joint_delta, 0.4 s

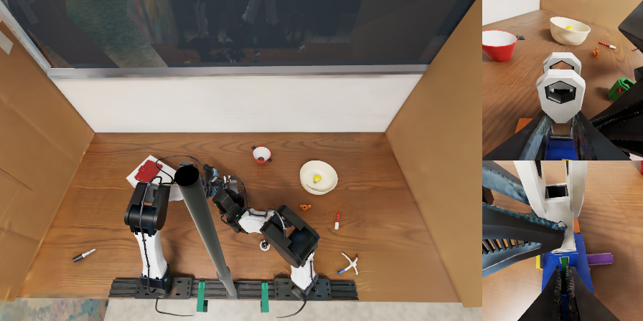R joints 48 106 50 10 26 30, 351 24 67, 74 17 -65, 17 -98 -6, 9. L joints -8 118 57 17 66 30, 391 41 93, 16 -94 -29, -95 -23 21, 18. Camera -91 -44 1017, 55 2 -83, 1 -100 -1

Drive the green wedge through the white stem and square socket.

R483499517537510501491 L489504488473559482482
